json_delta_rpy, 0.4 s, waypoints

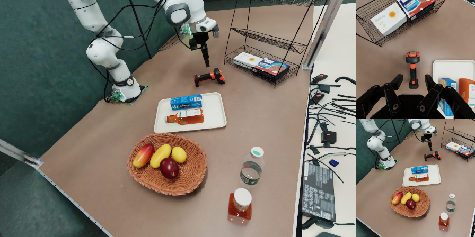R 485 231 158, 14 4 -99, 46 -89 3, 68. Camera 824 -544 635, -46 51 -73, 86 46 -21

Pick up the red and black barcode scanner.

{"arm": {"position": {"x": -6.4, "y": 2.9, "z": -0.6}, "rotation": {"roll": 1.2, "pitch": 1.4, "yaw": 0.5}}}
